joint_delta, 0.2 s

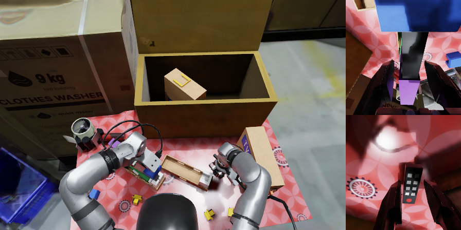R joints -99 -47 121 23 -81 -48 -17, 295 -189 19, 1 0 -100, -64 76 0, 34. L joints -131 57 -123 -8 -26 19 -66, 300 139 153, 10 14 -99, -84 54 -1, 45. Camera 3 0 899, 55 1 -83, 0 -100 0

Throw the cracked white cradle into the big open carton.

R500500500500500500500499 L511497498494501506514501
